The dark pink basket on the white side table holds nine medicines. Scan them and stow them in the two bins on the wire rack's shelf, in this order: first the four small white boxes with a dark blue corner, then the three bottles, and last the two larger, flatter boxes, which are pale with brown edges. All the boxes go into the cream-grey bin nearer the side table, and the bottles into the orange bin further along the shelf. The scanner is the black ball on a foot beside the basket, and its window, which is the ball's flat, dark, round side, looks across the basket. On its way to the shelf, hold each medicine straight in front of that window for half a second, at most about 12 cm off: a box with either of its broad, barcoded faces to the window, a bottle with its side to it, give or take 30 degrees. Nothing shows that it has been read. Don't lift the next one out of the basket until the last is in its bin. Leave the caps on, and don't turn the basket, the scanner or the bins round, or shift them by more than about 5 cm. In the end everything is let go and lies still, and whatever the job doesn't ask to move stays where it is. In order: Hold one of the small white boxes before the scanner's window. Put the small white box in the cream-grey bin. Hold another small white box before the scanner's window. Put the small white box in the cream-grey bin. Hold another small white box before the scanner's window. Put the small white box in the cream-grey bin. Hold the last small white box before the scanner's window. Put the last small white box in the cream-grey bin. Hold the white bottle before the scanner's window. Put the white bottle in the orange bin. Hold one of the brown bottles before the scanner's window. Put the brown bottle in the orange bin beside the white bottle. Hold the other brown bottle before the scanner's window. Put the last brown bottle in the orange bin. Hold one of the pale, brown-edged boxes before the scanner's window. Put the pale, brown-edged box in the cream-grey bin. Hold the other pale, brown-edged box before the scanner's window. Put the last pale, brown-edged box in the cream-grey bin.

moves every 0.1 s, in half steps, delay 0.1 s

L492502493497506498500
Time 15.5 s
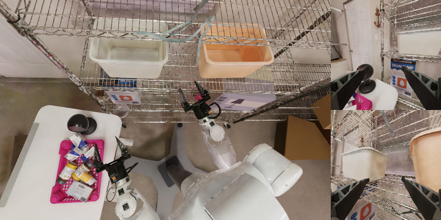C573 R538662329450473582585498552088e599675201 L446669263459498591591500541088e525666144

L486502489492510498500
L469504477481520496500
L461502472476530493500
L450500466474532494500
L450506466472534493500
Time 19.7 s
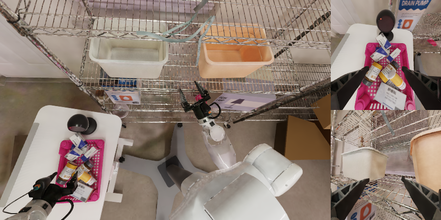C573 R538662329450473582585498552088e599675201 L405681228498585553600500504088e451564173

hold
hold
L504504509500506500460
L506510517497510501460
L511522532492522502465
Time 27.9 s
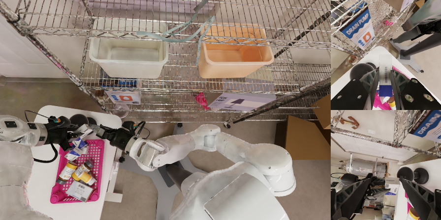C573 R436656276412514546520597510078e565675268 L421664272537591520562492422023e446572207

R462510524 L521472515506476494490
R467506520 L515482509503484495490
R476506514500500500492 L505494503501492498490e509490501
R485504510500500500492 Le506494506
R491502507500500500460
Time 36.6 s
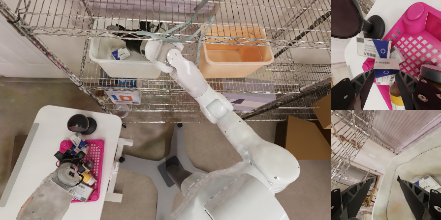C573 R455621365419522555543585530067e566648297 L397708250473586543566549444043e437582192

hold
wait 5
R499492490506496501500 L499490502
R495484481512494500500 L499482502
R493470449521490501500 L501460503503500502490
R488454423530484501500 L505446503505500503490
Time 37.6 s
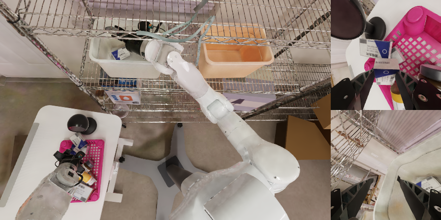C573 R454618360417517554542582539067e567649296 L397704250472586543566550444043e438580190

R486460401525484501500 L509444512516502512490
R488470395518488501500 L515450518526504522490
R485492389507486504500 L525466517532502524490
R484508386499484506500e492544467 L527474521534502525490
R479538390484478507511e493554456 L530480520534504525490
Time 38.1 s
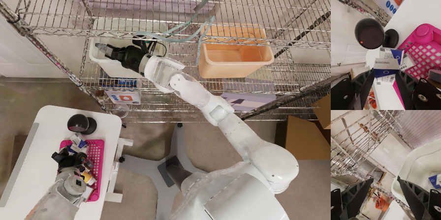C573 R450613337411508546535577553067e569654294 L399692255459569560555571456043e440577184

R477556398475472511511 L532482521534504525490
R479570418468470511506 L529490517533502519490
R478574427464468509500 L526494515530502516490
R480572435464468506500 L515500506521500512490
R481574438463468504500 L505502503512500507490
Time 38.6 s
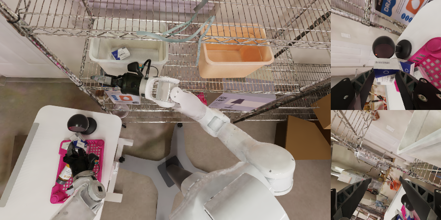C573 R444628313402508518515591538077e570666284 L405687260450539577537590478043e435589178

R483572439464468502500 L501500503505500503490
R482570440463468499500
R479568441466468498500e483514474
R477564440466468498500e476510474
R483550455473478498500
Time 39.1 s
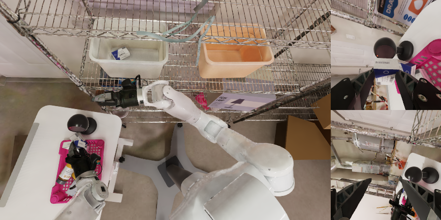C573 R439646296401508485506599511077e569671277 L405687260449535579535592482043e434592177

R488534474482486499500
R495514485491492499500
R498506496
hold
hold
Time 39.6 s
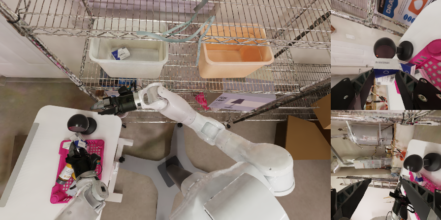C573 R437652291403507475507600500077e566671275 L405687260449535579535592482043e434592177

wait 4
L503494502502508501490
L509488505503514502490
R500502496499498502500 L516472512507528504490
R498506492497496501500 L523458516511540504490
R492518482491492499500 L522454513512546507490
R486526473487488499500 L524454514512546507490
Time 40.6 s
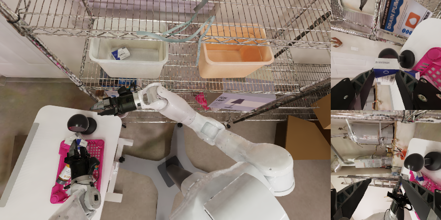C573 R436652289404506473506600499077e565671275 L410681263469529591529594480043e435588178

R474534461482484499500 L523452516510546506490
R466538455480482498500 L524450519510546506490
R459536455485484498500 L524448519510546506490
R455528462489488498500 L525448520511546504490
R456518469494494499500e466476506 L522450518511542504490
